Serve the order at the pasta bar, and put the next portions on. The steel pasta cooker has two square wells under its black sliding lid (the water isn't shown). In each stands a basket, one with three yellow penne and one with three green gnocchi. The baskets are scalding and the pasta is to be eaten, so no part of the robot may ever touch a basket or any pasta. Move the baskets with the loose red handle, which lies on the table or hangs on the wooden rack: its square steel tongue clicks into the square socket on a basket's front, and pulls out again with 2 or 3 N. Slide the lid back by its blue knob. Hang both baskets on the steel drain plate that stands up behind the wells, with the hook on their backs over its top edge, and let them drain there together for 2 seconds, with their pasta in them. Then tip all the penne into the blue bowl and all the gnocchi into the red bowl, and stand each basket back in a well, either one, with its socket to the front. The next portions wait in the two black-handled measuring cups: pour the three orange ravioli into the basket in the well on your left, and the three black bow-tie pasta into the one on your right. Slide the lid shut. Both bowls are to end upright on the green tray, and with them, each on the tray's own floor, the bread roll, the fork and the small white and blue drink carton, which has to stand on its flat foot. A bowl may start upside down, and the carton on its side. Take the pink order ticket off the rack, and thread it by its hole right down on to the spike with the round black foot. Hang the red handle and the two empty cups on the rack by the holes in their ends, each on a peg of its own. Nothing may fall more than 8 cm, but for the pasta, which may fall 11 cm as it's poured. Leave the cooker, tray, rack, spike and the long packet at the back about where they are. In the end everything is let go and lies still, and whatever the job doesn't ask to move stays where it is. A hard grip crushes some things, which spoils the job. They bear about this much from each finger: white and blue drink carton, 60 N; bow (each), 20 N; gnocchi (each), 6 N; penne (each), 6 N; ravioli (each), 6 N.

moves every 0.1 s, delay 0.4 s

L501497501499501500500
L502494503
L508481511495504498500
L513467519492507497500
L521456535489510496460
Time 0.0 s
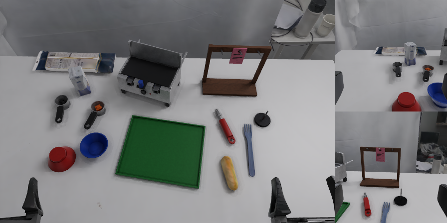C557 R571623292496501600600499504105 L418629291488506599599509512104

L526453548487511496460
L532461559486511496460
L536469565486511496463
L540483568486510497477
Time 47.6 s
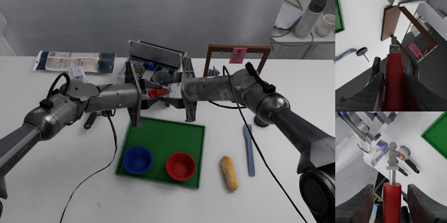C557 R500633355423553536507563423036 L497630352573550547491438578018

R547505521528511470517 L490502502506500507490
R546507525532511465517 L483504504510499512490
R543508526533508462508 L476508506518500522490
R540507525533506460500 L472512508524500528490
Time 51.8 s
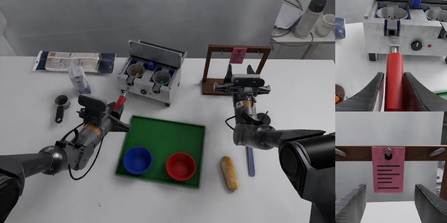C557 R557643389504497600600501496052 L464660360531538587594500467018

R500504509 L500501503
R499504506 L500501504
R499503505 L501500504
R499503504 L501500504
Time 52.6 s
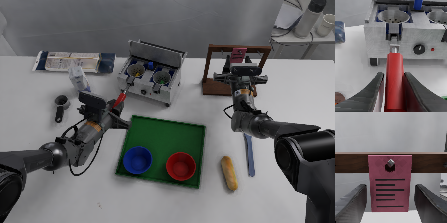C557 R557643397504498600600501496052 L464660363532537587594501466018

R499502501 L503501502
R499501501500499500484 L503501501
R499500500500500500484 L502501500
R500500500500500500491 L502501499
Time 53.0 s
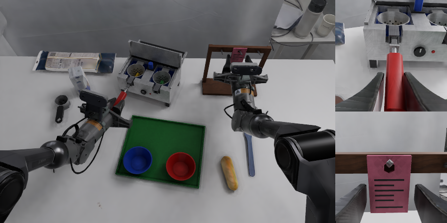C557 R558644397504498600600501496052 L464660364532537587594501466018

R500500500500500500495 L502501499
R500500500500500500495 L502502499
R500500500500500500495
R500500500500500500505
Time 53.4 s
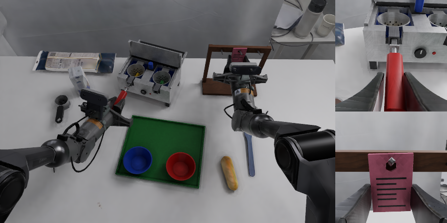C557 R557644397504499600600500496042 L464660365531537587594501466018

hold
L501501500
R500498499 L501501501
R500497498 L502500503
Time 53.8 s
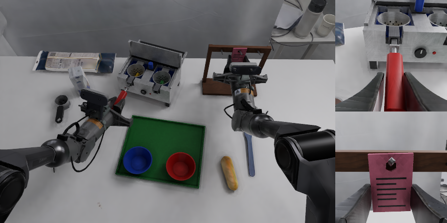C557 R557644397504499600600500496041 L464660365531538587594501466018

R500495496 L502500505
R500494493 L503500507
R499493490 L503500508
R499493488 L503500508
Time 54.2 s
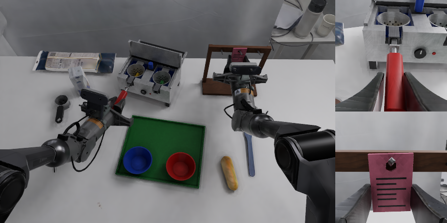C557 R557644397504499600600500496041 L465660365531538587594500466018

R498493487 L503501507500501500490
R497492486 L502500506
R497492483 L502500504
R498492481 L501500503
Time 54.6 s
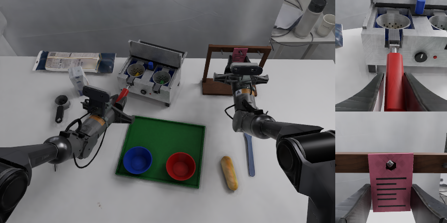C557 R558643395504500600600500496041 L465660368531538587594500466018

R498499477495499499500 L500500502
R499506474489499498500 L500500502
R504514469479497495500 L500500502
R509521465472496492500 L500499502502501500490
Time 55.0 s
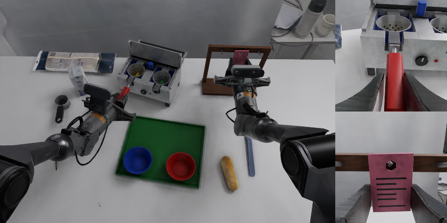C557 R557641391503500600600499497041 L466660369531538587594499466018

R517523461466494490500 L500496501
R525524458463493488500 L499493500504500499490
R528523456462490488500 L498489499503500499490
R527522454462488489500 L497485497502500500490
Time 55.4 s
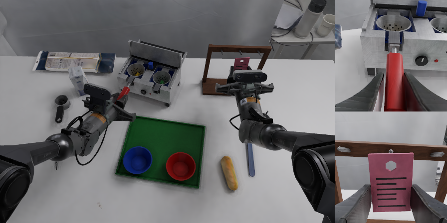C557 R557644381500519598600494501041 L466660369531538587594499466018

R527520454462487491500 L498476496500500500490
R527515456463486492500 L499469495497501501490
R527511460464484494500 L501460498496501501490
R527509463465485497500 L503453502496502501490
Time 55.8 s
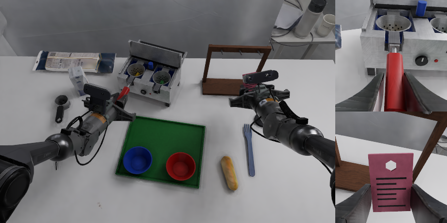C557 R567651368496558582598485515041 L466659369532538587594499466018

R528509471470486499500 L503450506498501500490
R529513477474488499500 L501451508499500501490
R522515483480491500500 L499459508
R515516487485493501500 L498466507501498501490
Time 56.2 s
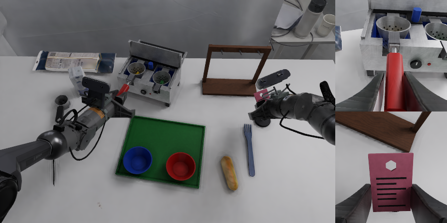C557 R577654356491585552592488536041 L467651368532545583594498465018

R507513491491496501500 L497474505
R502509494495498501500 L497480503501498500490
R500505497 L498483502
R499503498 L498484501
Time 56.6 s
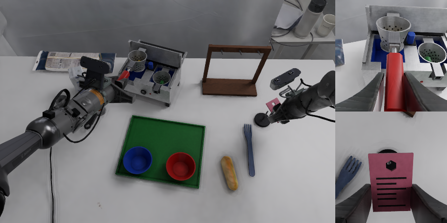C557 R585658351487595529587497548041 L468640371531548582594500465018

R500502498 L499485500
R500502498 L500486500
R500502498 L500486500
R500501498 L499487500
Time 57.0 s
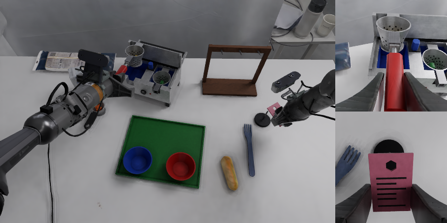C557 R586659350486596525587499550041 L466638372528548583595500467018

R499501499 L499488499
L500490499
L500493500
L500496500
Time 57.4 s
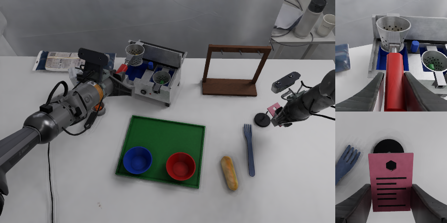C557 R586660350486596525587499550041 L467637372529548583594500467018

hold
hold
hold
hold
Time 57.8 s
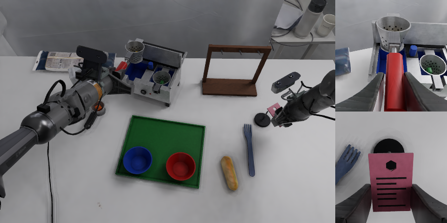C557 R586660350486596525587499550041 L467634372529546584594500467018

hold
hold
hold
hold
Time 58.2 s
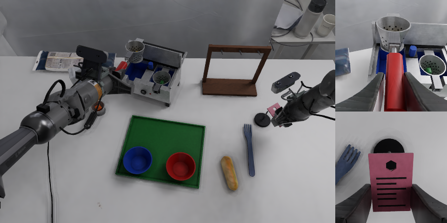C557 R586660350486596525587499550041 L467634372530546583594500466018

hold
hold
hold
L500500501
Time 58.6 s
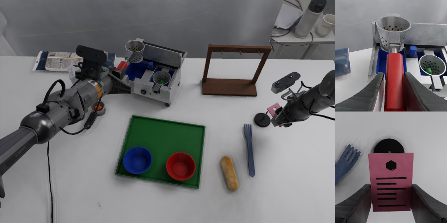C557 R586660350486596525587499550041 L467634372530546583594500466018

R499501501 L500501501
R498503503 L501501504
R497504505 L502502506499501499490
R496506507500499501500 L503504508
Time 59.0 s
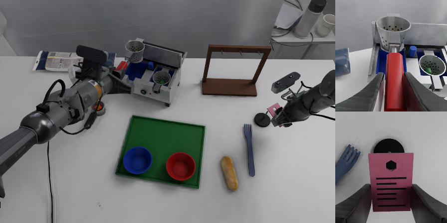C557 R586660350486596525587499550041 L467634372530546583594500466018

R494506508 L504508508
R495507507 L503512506
R495507506 L503514504
R497506506 L502515502
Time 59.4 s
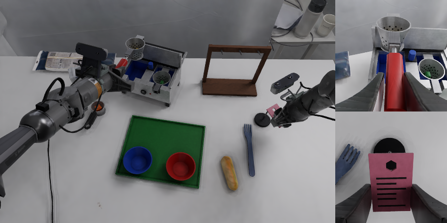C557 R586662350486596524587500550041 L468632374531545584594499466018

R498506506 L502516501
R498507505 L502515501
R498508504 L502516500
R498509503 L503516499501501499490
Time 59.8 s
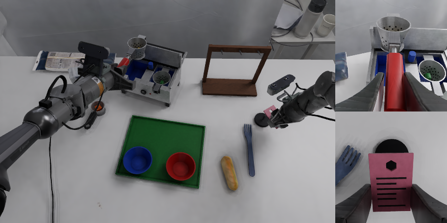C557 R585664351485596522586501551041 L468634375531546583594499466018

R498509503 L504516498
R498507503 L503517498503501499490
R499507502 L502518498504501498490
R499507501 L501519497504501499490
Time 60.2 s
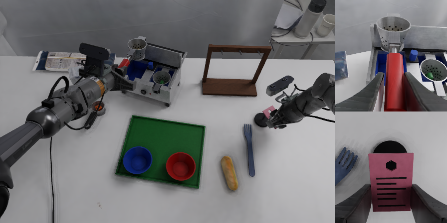C557 R585667351486596523586501550041 L468635376531545584594499465018

R499505501 L500519497504500498490
R499503501 L499518497503500499490
R499502501 L499518497503499499490
R499502501 L500515498
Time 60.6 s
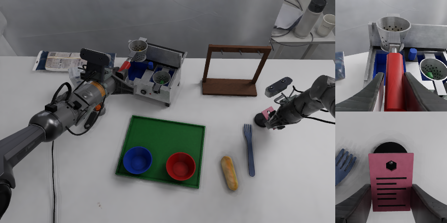C557 R585668352485596523586501550041 L469639375533541585593499464018

L500512498
L501509498
L502508498
L503508498
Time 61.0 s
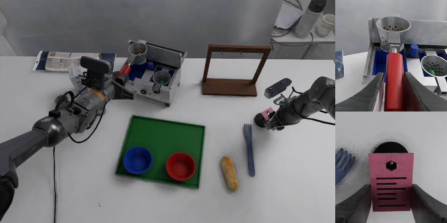C557 R585669352485596523586501550041 L468642375533537587594499465018

L502509498
L502508498
L501505498
L501504499
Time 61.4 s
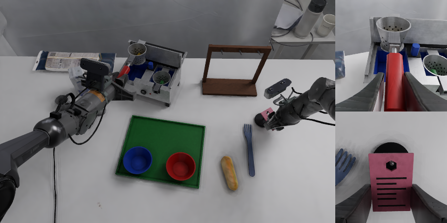C557 R584669352485596524586501550041 L468642375532537587594499466018

L501503499
L501503499
L501503499
L501502499
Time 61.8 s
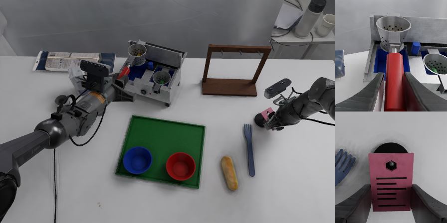C557 R584669352485596524586501550041 L468643375532536587594499466018

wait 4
R500501500
R500501501 L500501499
R500505501 L499501497
R501508502 L498501496
R500512502 L496501493
R500515501 L494500491
R500516500 L493500489
R500515500501500501500 L492500489
R500512501 L491499488
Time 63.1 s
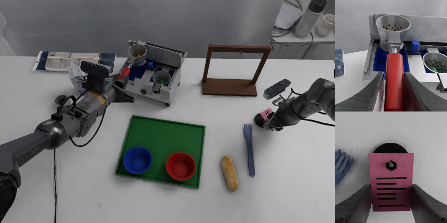C557 R584671352485596524586501550041 L468644374533536587594498465018

R501510501 L490498487501499500490
R501506501 L491498485502498499490
R501503500 L493498483502498498490
R501502500 L505501481503497496490
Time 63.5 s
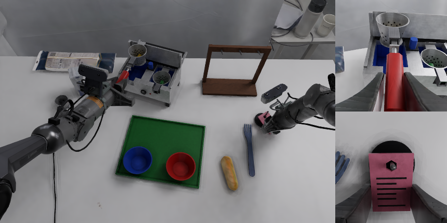C557 R584677352484596524586501551041 L467644371533537587594498465018

R502502500 L519506478503498495490
R502502499499500500516 L533519471501499498490
R502502499499500500516 L539530467499500500490
R501501500500500500509 L535533471498500503490
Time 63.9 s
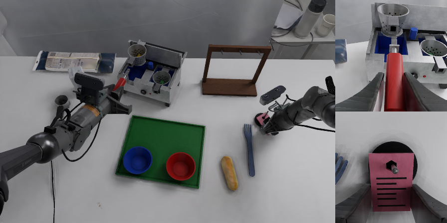C557 R584678352484596525586501551041 L466646365532537587594497467018

L529531478498500504490
L516518492500499503490
L508508503
L502501507
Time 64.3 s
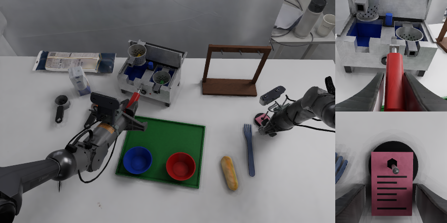C557 R584678352484596524586501551056 L479655354534537587594496465018

L500496509
L500493508
L499493507
L499494506
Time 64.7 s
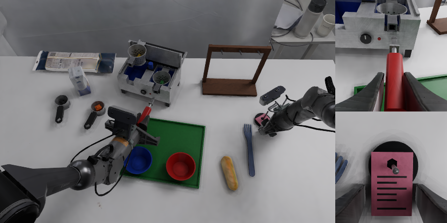C557 R584678352484596525586501551056 L484661351532540586594499465018

L498495505
L498495505
L498494505
L499495504
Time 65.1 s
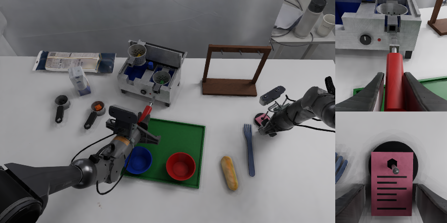C557 R584678352484596525586501551056 L484661352533539586594499465018

L499497503
L499498502
L499499502
hold
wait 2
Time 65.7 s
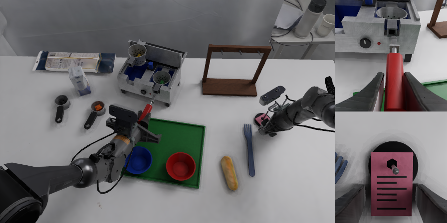C557 R584678352484596525586501551056 L485660352533538587594499465018

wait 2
R500498498
R500496497499500500500
R502487495499503500500
R504478493499506501500 L500500501
R500472487499514500500 L501501502
R494470480499521500500 L501501503500499500490
R481477470498527500475 L501501503
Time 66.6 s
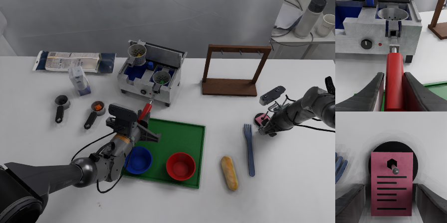C557 R584678352484596525586501551056 L484660353532538587594499465018

R469484464497529500475 L501501503
R462490464498528500487 L502500503
R461491466500527500500 L502500503
R466492472501521499500 L502501503
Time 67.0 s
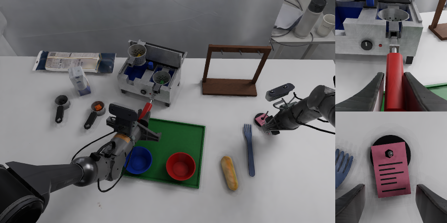C557 R583669346489596526595503531044 L485660354532538587594499466018

R471492477501515499500 L501502503
R482493485502509498500 L501502503
R490494491502505498500 L501502503
R496495497502502499500 L501501503
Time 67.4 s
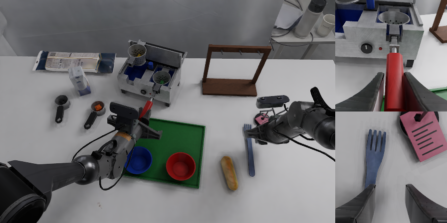C557 R570668334497597525600503501032 L485659355532537587594499466018

R498496500 L501501503
R499496501 L501501502
R499496501
R499496501
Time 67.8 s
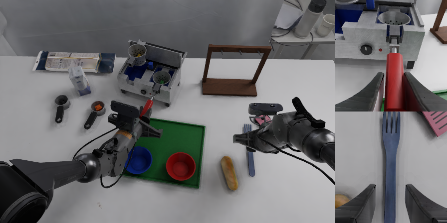C557 R565667329500597525600502492032 L486660356532537587594499467018

R500495501
R500496501
R500498501
hold
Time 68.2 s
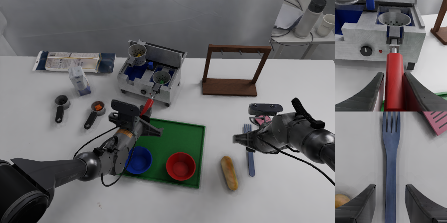C557 R565667329500597525600502493032 L486660357531537587594499467018

hold
hold
hold
R500501502 L500500500
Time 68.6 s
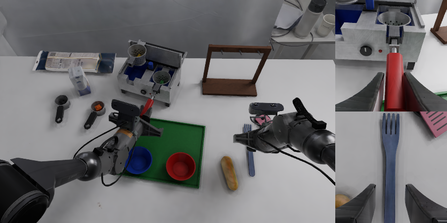C557 R566666330501597526600501493032 L486660357532538587594499466018

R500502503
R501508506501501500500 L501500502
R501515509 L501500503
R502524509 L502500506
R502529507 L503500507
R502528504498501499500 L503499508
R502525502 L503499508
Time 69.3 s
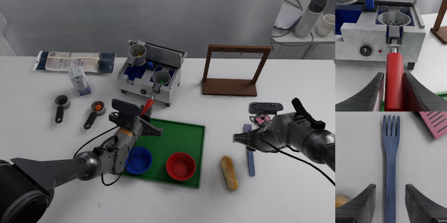C557 R565667331501596528600501493032 L486660357532538587594499466018

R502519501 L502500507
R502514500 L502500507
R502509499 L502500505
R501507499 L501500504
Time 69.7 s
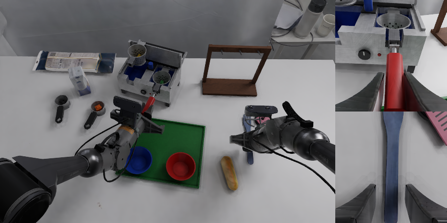C557 R566675333501596527600501492032 L487660360532538587594499466018

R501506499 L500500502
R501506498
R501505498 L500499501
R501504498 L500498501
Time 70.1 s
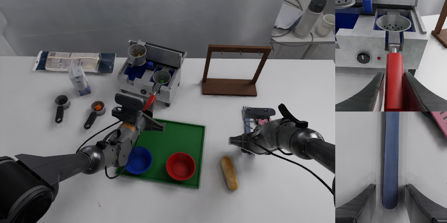C557 R566677334502596528600501492032 L487660361532538587594499466018

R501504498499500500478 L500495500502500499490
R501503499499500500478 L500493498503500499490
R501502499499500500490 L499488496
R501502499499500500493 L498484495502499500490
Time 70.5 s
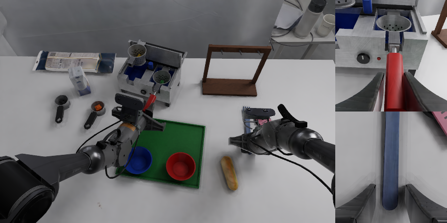C557 R566678334502596527600500492032 L487660361532538587594499466018

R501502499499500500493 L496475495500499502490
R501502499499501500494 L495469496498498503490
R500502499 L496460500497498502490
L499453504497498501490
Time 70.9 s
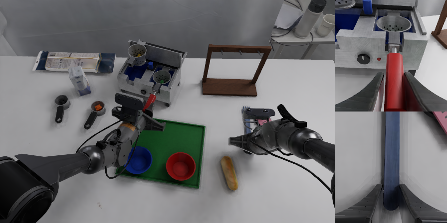C557 R566678334502596527600500492017 L487659361531538587594499466018

L502452506498499500490
L503455507498500499490
L503463506498501499490
L504470505498502499490
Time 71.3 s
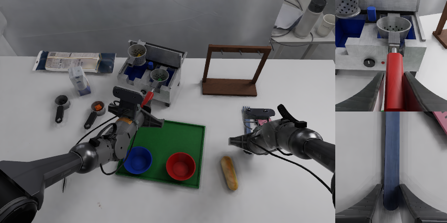C557 R566678334502596527600500492017 L486650360528544585595501468018

L504475503
L505477502
L504481501
L504484500
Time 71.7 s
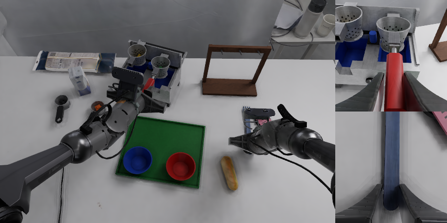C557 R566678334502596527600501492017 L487639363529547583595500468018

L503487499
L502488499
L502489499
L502489499
